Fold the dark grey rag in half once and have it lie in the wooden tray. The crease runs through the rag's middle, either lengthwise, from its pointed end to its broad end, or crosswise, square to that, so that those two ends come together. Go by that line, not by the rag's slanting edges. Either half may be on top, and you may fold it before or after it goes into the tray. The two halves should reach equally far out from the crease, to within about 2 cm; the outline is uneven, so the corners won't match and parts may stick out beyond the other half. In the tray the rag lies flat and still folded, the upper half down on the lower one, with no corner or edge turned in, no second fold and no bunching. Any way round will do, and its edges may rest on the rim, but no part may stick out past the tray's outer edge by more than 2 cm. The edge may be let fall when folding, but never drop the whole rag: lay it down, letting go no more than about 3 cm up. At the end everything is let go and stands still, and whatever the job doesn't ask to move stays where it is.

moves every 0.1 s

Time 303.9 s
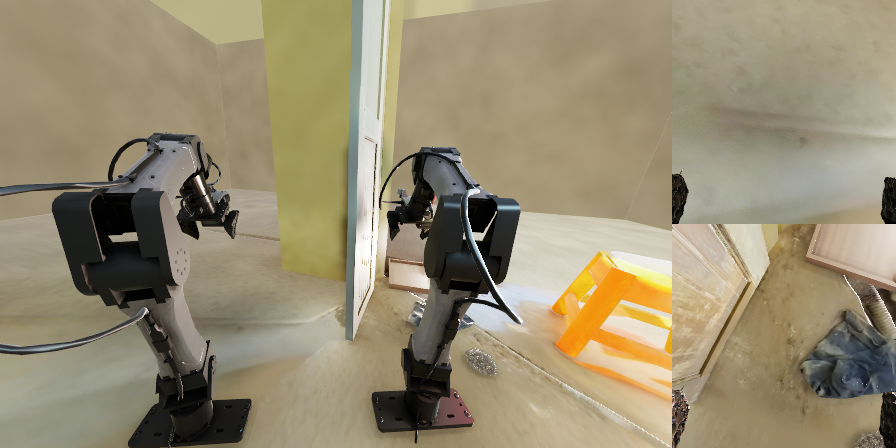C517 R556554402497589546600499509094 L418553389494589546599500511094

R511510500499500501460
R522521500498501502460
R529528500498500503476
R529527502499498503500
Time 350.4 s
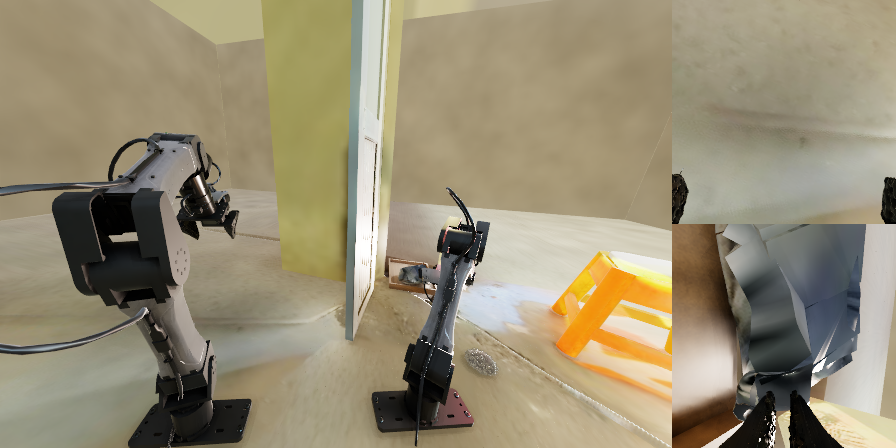C517 R607616454486549586506413550010 L418553389494589546599501511094

R503495503502500498491
R499489507
R495483512
R491477516501499498491
R487472520
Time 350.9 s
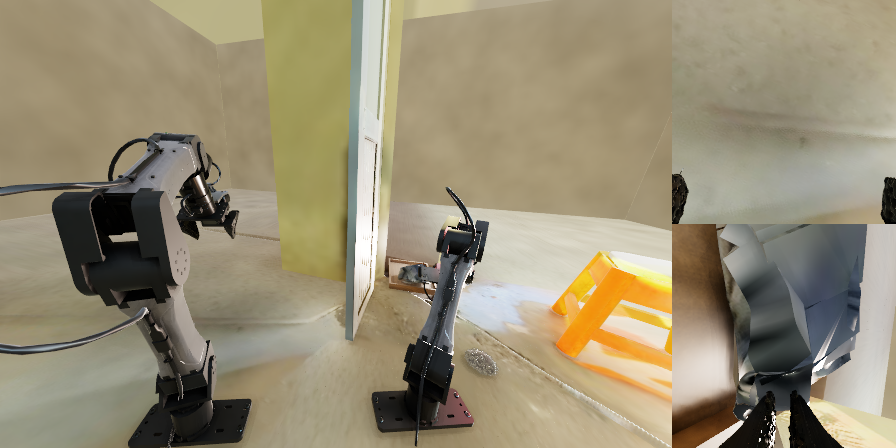C517 R607616455487549586506414550010 L418553389494589546599501511094

R484469524501497498491
R482468525501497499491
R481470525501497499491
R481475521501497500491
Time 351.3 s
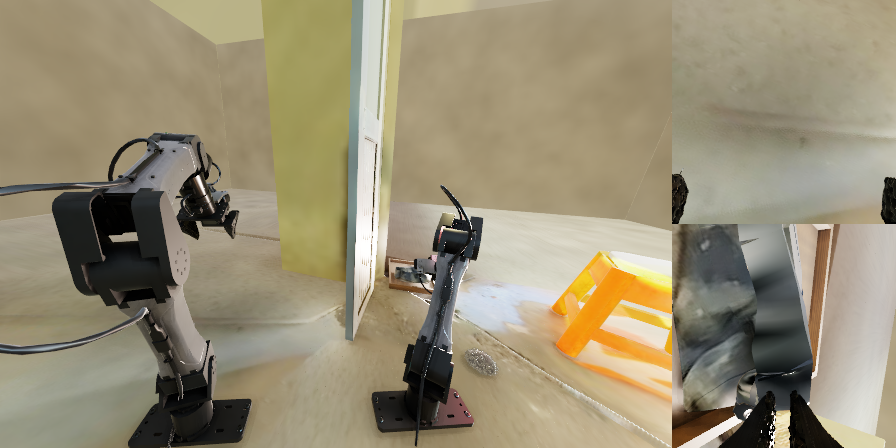C517 R605610462489551585505415552010 L418553389494589546599501511094

R482481517501497500491
R483486512501496501491
R483487512501495501491
R483487512502495501491
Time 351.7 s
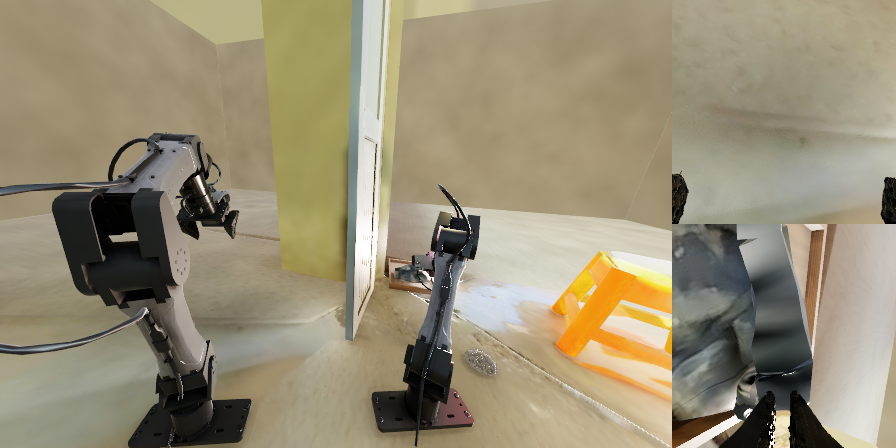C517 R604608465490553584505416553010 L418553389494589546599501511094

R483486514503495501491
R482486514503495500491
R482485515503495500491
R482485514503494500491
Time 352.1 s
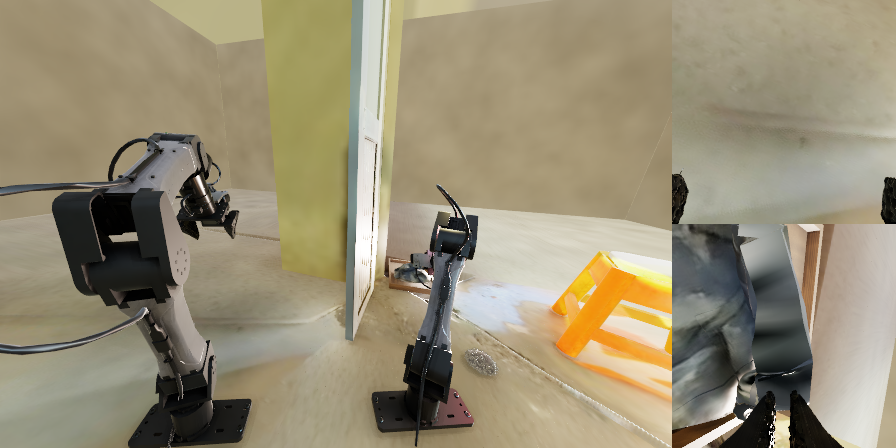C517 R603607467491553584505416554010 L418553389494589546599501511094

R483487511503494501491
R484488508503495501491
R484489506503495501491
R484490506503495501491
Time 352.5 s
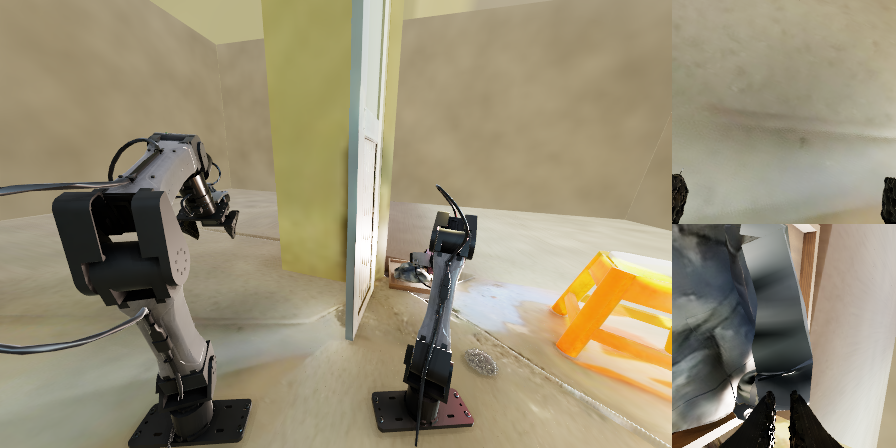C517 R603607468491553584506416554010 L418553389494589546599501511094

R485489506503494501491
R485489506503494501491
R484489506503494501491
R484489507503494500491
R484489507503494500491
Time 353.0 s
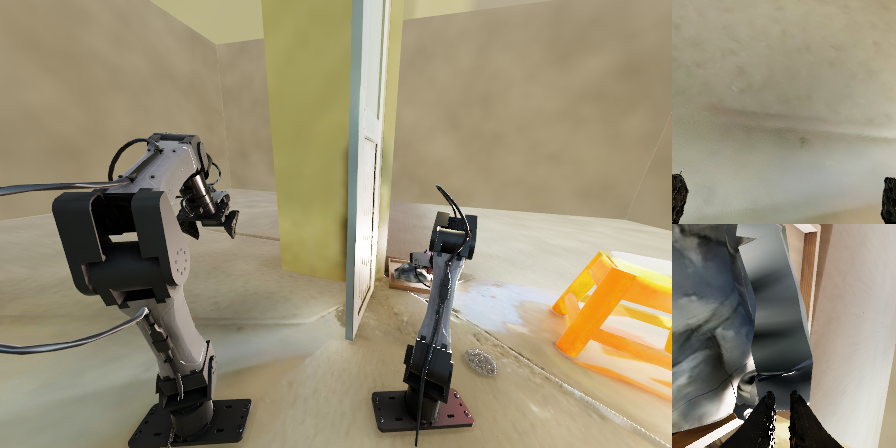C517 R603607468491554584506416554010 L418553389494589546599501511094

R485489507503494500491
R485489507503494500491
R485489507503494500491
R485489507504494500491
R484489507504494500491
R485489507504494500491
R485489507504494500491
R484489507504494500491
R485488507504494500491
R484489507504494500491
R485489507504494500491
R485489507504494500491
R485489507504494500491
R484489507504494500491
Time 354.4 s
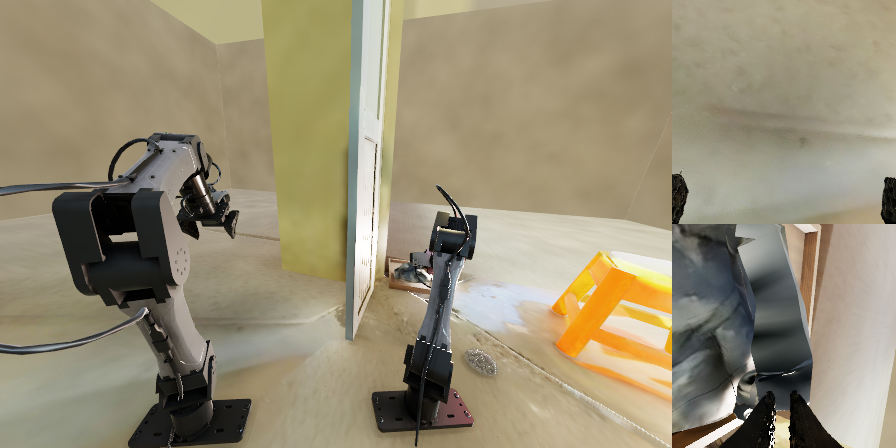C517 R603607468490554584506416554010 L418553389494589546599501511094

R485489507504494500491
R486489506504494500491
R487489506504495500491
R487489506504495500491
R490496501505495500491
R493504496505495500491
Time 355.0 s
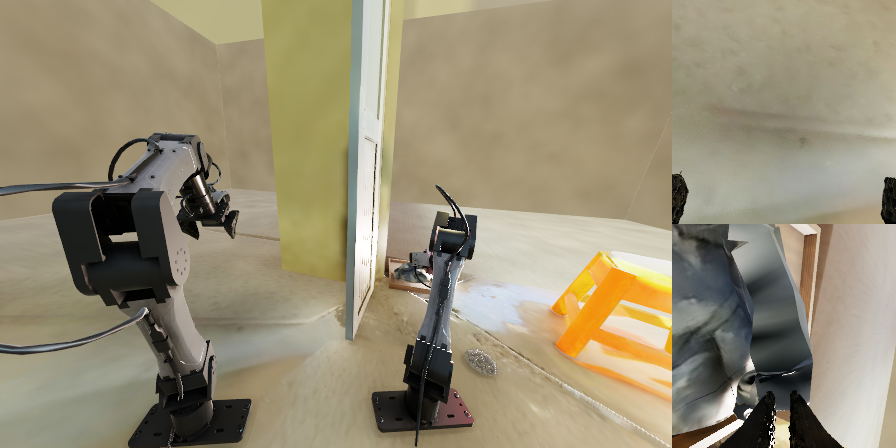C517 R602607468490554584506416554010 L418553389494589546599501511094

R495512491506495500491
R495518488506494500491
R499521485506495500491
R499525483504495500491
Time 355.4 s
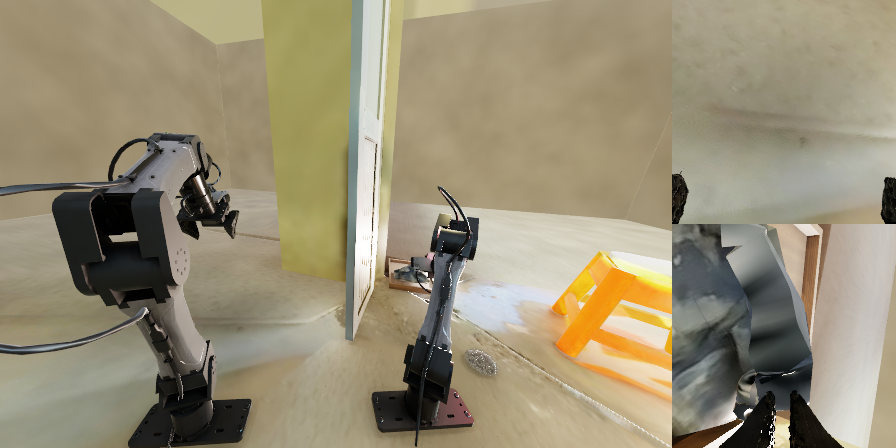C517 R603610466489549587505413550010 L418553389494589546599501511094

R497522487503496500491
R495521489503495500491
R493513492504494499491
R494512491504495499491
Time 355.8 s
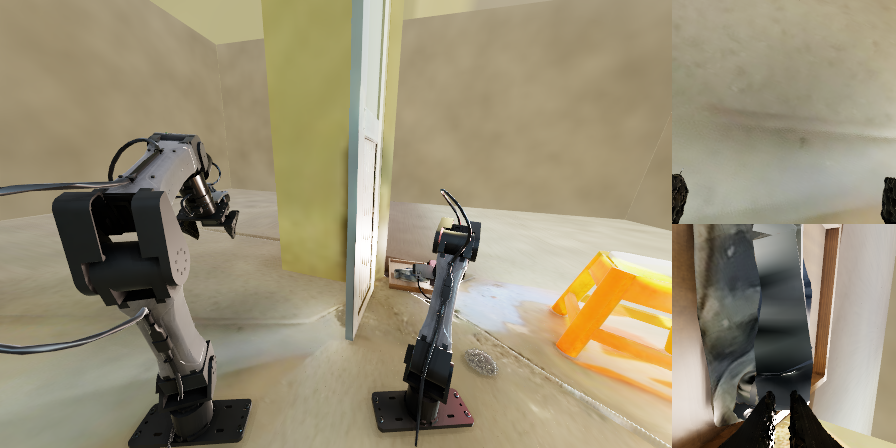C517 R604616463489548587506413548010 L418553389494589546599501511094

R494512491502495499491
R494514490501495500491
R495516489500496500491
R495518488500496500491
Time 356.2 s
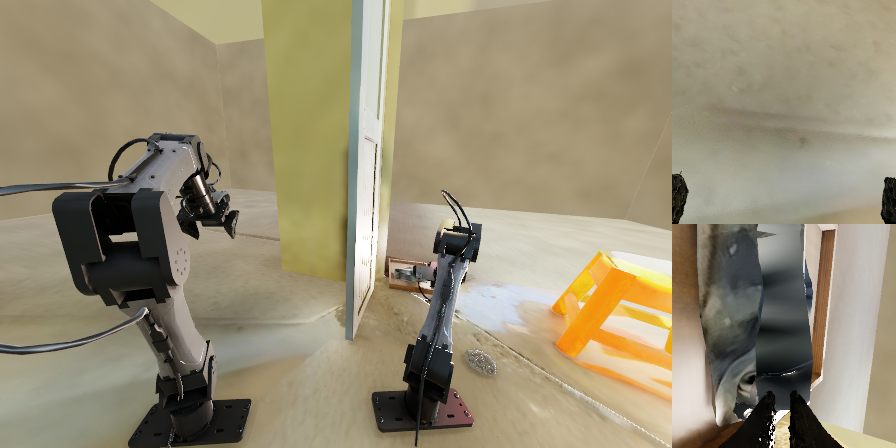C517 R605616462488544589504411545010 L418553389494589546599501511094

R495520486499496500491
R495522485498497501491
R495521486497497501491
R495521487497497501491
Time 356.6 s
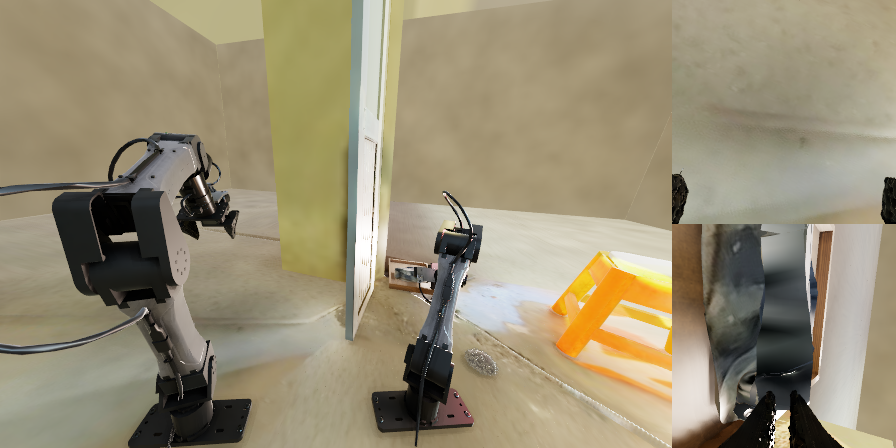C517 R605616461488542590503409542010 L418553389494589546599501511094

R494521488496498501491
R494521488496498501491
R494520488495498501491
R494520488495498502491
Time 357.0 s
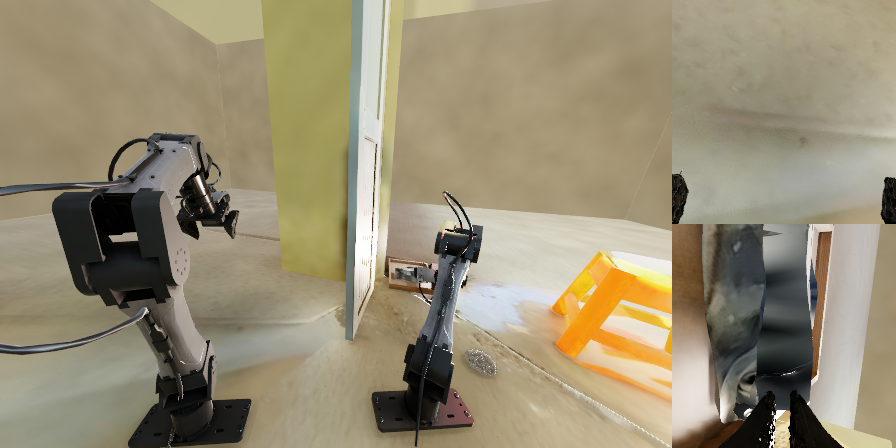C517 R605616461488541590502409541010 L418553389494589546599501511094

R494520488495498502491
R494520488495498502491
R494520488495498502491
R494520488495498502491
R494520489495498502491
R494518491495499502491
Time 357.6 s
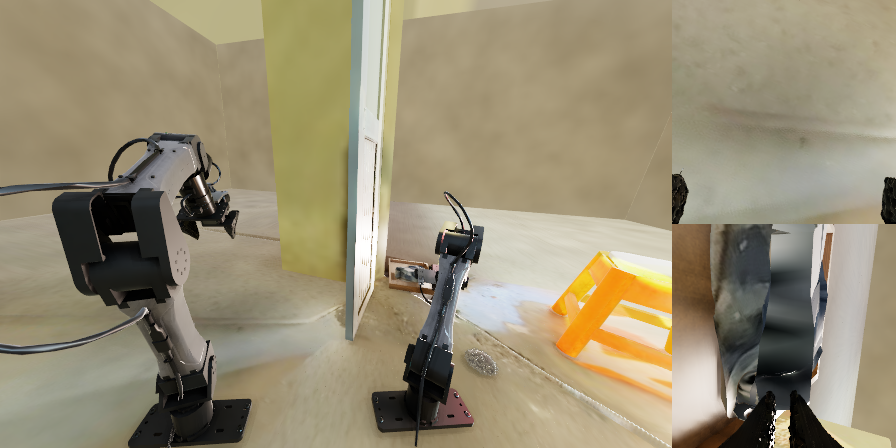C517 R605617460487540591501409540010 L418553389494589546599501511094

R493517493495499502491
R492516495494499503491
R493516495494499503491
R492516495494499503491
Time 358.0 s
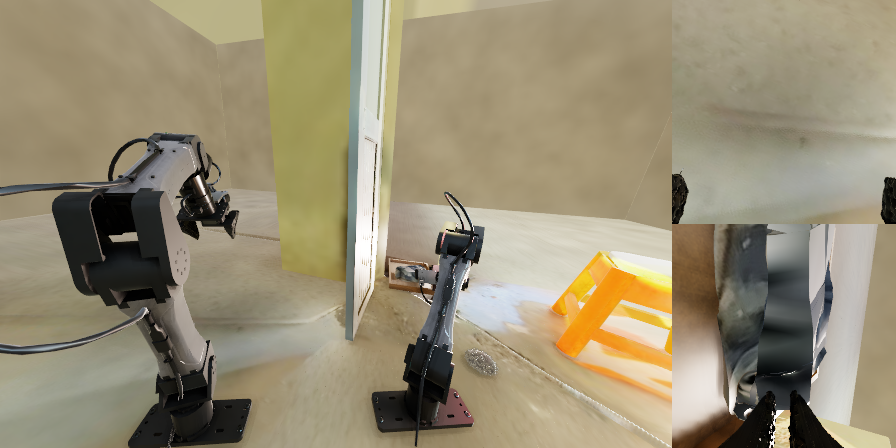C517 R606617460487540591501408540010 L418553389494589546599501511094

R492516495494499503491
R492516495494500503491
R492516495494500503491
R492516495494500504521
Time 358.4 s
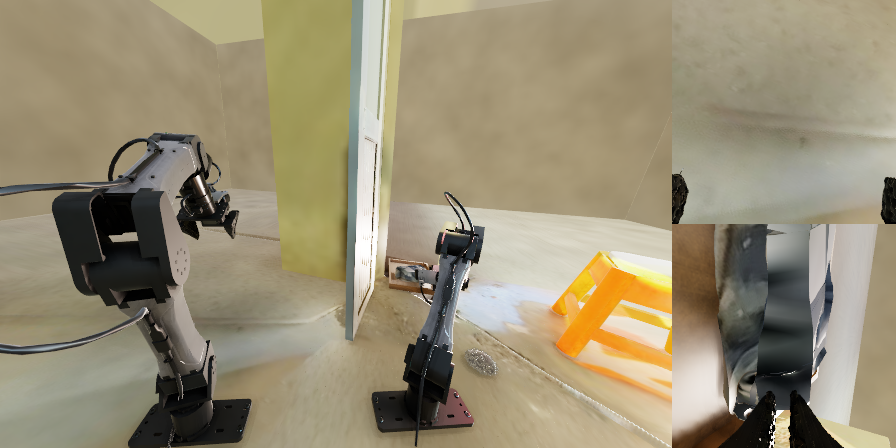C517 R606617460487540591500409540011 L418553389494589546599501511094

R492517495494500504521
R492515496495499503517
R494502501
R494503501
